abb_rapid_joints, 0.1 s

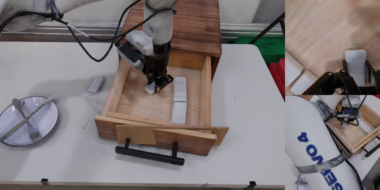R joints 28 79 177 -65 104 97 28, 588 -34 47, 4 1 -100, 42 91 3, 32. Camera 111 -216 607, 58 27 -77, 43 -90 0
MoveAbsJ [27.6,78.7,176.9,-65.3,103.7,97.3,28.2], vmax, fine, tool0;
g_MoveTo 32.0;

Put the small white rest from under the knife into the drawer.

MoveAbsJ [27.5,78.5,176.9,-65.8,103.7,97.1,28.4], vmax, fine, tool0;
g_MoveTo 42.7;
